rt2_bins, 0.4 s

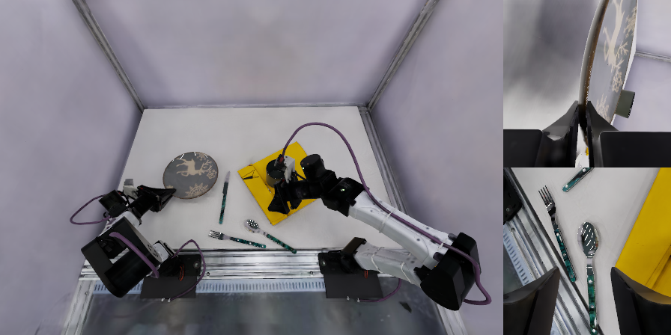R 167 -51 157, 19 79 -59, 72 -52 -46, 50. L 253 330 73, 82 -38 -41, 33 -26 91, 7. Camera -110 14 855, 51 1 -86, -1 -100 -2

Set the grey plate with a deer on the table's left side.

0 90 127 108 105 99 144 131 128 129 115 129 131 130 255
